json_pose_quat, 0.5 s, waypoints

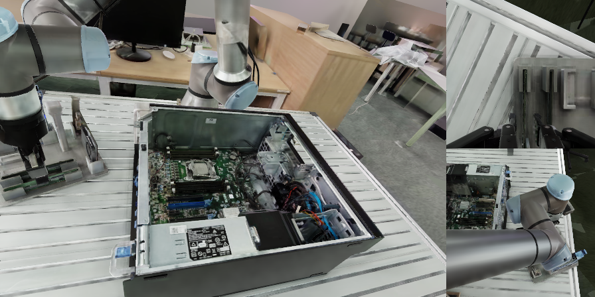R 356 -431 52, 0 -1 -100, -92 -39 0, 22. Camera 769 -226 506, -69 34 -63, 25 94 23
{"arm": {"position": [0.356, -0.431, 0.052], "rotation": [0.003, 0.833, -0.553, 0.002], "gripper": 0.022}}

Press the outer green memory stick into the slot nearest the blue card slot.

{"arm": {"position": [0.355, -0.429, 0.036], "rotation": [0.002, 0.834, -0.552, 0.000], "gripper": 0.023}}
